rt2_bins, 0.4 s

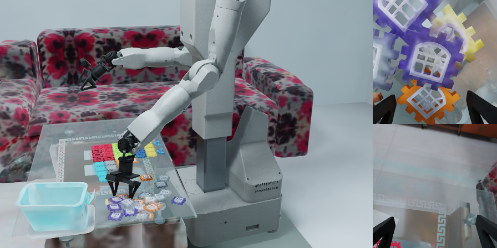R 598 -307 325, 80 -12 -59, -1 -98 18, 89. L 540 341 14, 19 17 -97, 69 -72 1, 76. Base. Camera 825 1866 882, -32 -88 -34, -94 35 0

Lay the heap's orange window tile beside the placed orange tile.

0 128 128 128 128 128 128 3 129 129 128 127 127 127 81 128 128 128
